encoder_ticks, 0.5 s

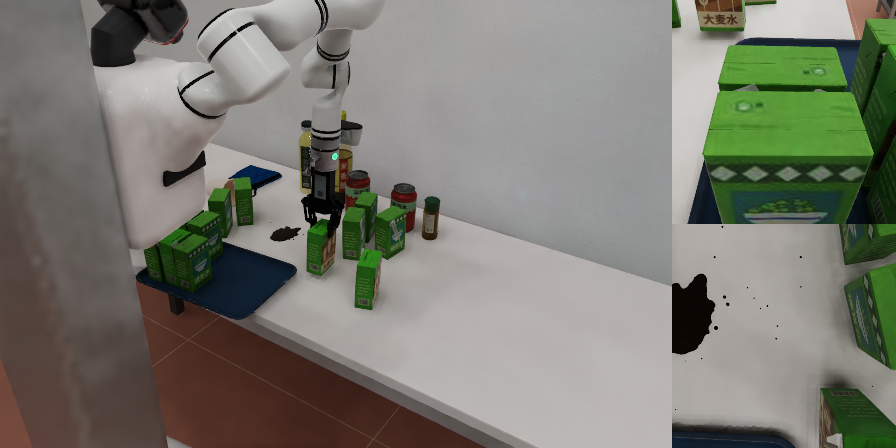R joints 94 81 -20 72 140 -40 -146, 321 -167 111, -9 -1 -100, 1 -100 1, 32. L joints -20 -88 157 51 31 49 -45, 195 148 14, 0 -72 -69, -100 1 0, 0. Camera -659 -744 788, 75 42 -51, 49 -87 0
3115,2974,1818,2872,3635,1598,392,32,1815,1052,3830,2625,2404,2601,1539,0

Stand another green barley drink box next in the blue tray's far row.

3148,2957,1823,2903,3640,1592,418,0,1815,1052,3830,2625,2404,2601,1539,0
